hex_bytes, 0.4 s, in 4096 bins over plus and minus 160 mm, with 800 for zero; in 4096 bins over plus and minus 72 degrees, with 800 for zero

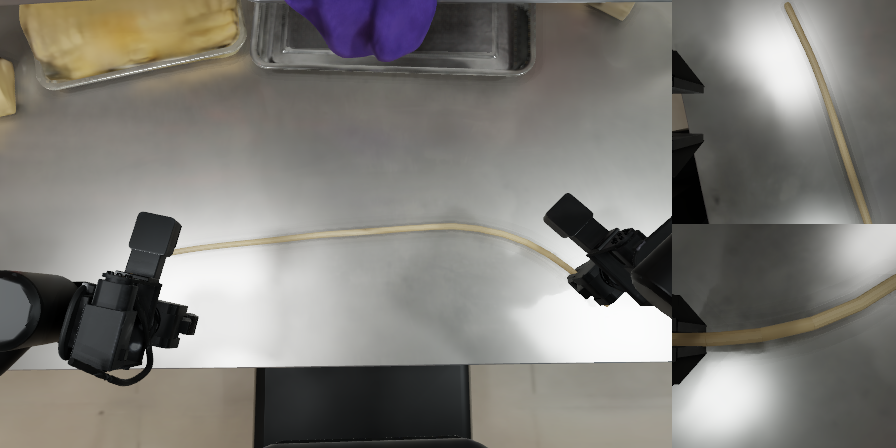R 354 883 70, 0 100 0, 72 0 70, 10. L -264 772 3, 0 100 1, 98 0 -21, 31. Camera 917, -4 98 18, 100 4 0

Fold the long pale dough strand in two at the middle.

8F538D8077F2853A5FEC4800800800800800800B88
